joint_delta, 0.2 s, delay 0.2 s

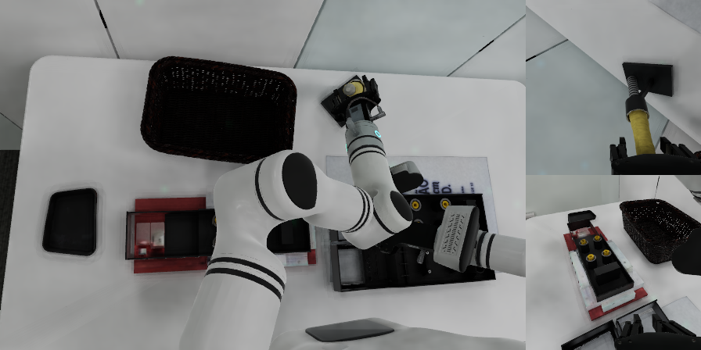R joints 11 67 -152 -115 -124 -15 161, 216 -101 109, 28 65 -71, 92 -39 0, 15. L joints -91 -120 -9 -65 -18 69 196, 474 -76 158, 83 -14 -54, -25 78 -58, 48. Camera 148 208 858, 22 -14 -97, -4 -99 14

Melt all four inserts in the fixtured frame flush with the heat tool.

R500500500500500500500501 L499481503541499478502497
